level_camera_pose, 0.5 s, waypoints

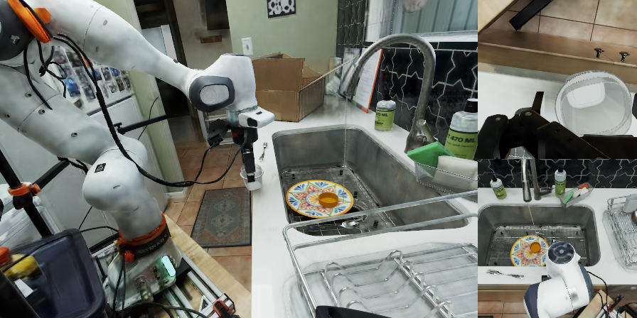R -16 363 636, -1 100 0, -6 0 100, 88. Camera 659, -6 43 90, 99 14 0
R496591409499600500494500600088

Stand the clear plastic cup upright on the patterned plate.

R498592410500600500494500600088
